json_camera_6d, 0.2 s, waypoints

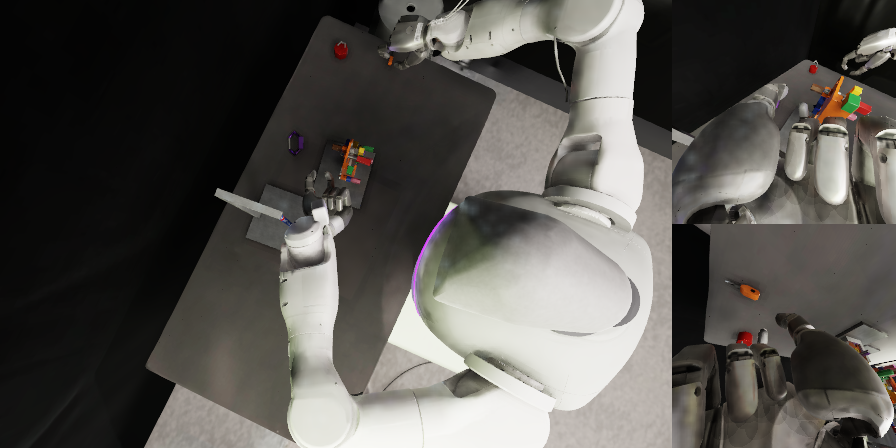R 163 -477 1063, -18 1 98, 76 64 13, 23, tips -51 -71 198, -48 -100 197, -29 -70 100, -9 -76 95, 8 -85 85. L -37 -122 902, -13 -98 14, 76 -1 64, 30, tips -47 77 194, -44 114 194, -23 78 97, -4 79 90, 17 85 83. Camera 1089, 0 -9 -100
{"right": {"position": [0.163, -0.477, 1.063], "rotation": [0.628, -0.768, 0.126, 0.757, 0.640, 0.132], "gripper": 0.023, "thumb": [-0.051, -0.071, 0.198], "index": [-0.048, -0.100, 0.197], "middle": [-0.029, -0.070, 0.100], "ring": [-0.009, -0.076, 0.095], "little": [0.008, -0.085, 0.085]}, "left": {"position": [-0.037, -0.122, 0.902], "rotation": [0.632, -0.193, -0.751, 0.765, -0.006, 0.645], "gripper": 0.030, "thumb": [-0.047, 0.077, 0.194], "index": [-0.044, 0.114, 0.194], "middle": [-0.023, 0.078, 0.097], "ring": [-0.004, 0.079, 0.090], "little": [0.017, 0.085, 0.083]}}

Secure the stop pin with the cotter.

{"right": {"position": [0.162, -0.479, 1.064], "rotation": [0.582, -0.809, 0.088, 0.794, 0.588, 0.156], "gripper": 0.025, "thumb": [-0.051, -0.072, 0.198], "index": [-0.048, -0.099, 0.197], "middle": [-0.029, -0.070, 0.100], "ring": [-0.009, -0.076, 0.095], "little": [0.008, -0.085, 0.085]}, "left": {"position": [-0.037, -0.122, 0.902], "rotation": [0.631, -0.192, -0.752, 0.765, -0.007, 0.644], "gripper": 0.032, "thumb": [-0.046, 0.078, 0.194], "index": [-0.044, 0.114, 0.194], "middle": [-0.023, 0.078, 0.097], "ring": [-0.004, 0.079, 0.090], "little": [0.017, 0.085, 0.083]}}
